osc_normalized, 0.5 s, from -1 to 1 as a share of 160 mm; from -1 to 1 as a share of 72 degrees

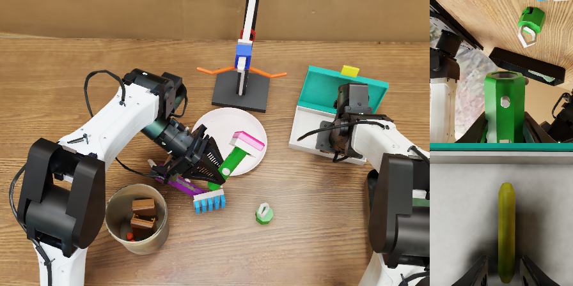R 434 -297 22, 36 -10 -93, -24 -97 1, 27. L 293 -22 155, -43 -76 -48, 89 -28 -36, 24. Camera -2 -2 867, 46 -1 -89, 1 -100 1

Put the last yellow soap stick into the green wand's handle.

[0.010, -0.003, 0.061, 0.000, -0.003, 0.000, 1.00, -0.024, -0.018, -0.005, -0.017, -0.038, -0.015, 1.00]
